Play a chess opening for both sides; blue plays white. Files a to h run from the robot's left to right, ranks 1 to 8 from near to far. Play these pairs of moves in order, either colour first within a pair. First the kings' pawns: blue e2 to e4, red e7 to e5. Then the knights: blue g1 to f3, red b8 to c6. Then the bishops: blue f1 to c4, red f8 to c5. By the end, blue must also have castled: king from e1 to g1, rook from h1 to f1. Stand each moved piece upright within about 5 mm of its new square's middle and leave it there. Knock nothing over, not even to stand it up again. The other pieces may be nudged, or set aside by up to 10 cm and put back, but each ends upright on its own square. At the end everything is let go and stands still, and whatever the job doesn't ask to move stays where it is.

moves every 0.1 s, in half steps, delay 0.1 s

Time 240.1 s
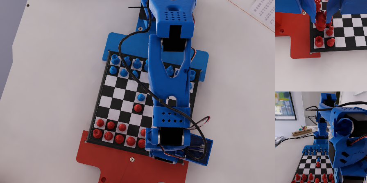C577 R516669259501600501464501407011

R492488520500530500500
R492490520498530500500
R493496524498530500500
R493502524498530500500
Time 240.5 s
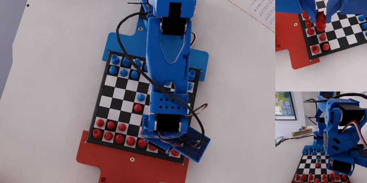C577 R514667264501600500444501417011

R492508522498530500500
R492512520498532500500
R493518516500528500500
R496520511502522500500
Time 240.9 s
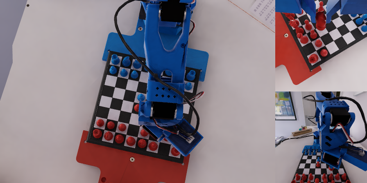C577 R513670268501600501427501432011

R498520509502518500500
R499512506500510500500
R501512504
R500514500
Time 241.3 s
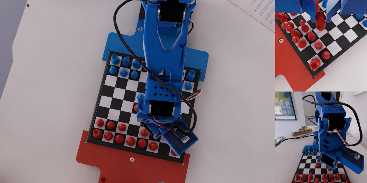C577 R512672269501600500422501437011

R500516500
R500516500
R500514500
R500508500
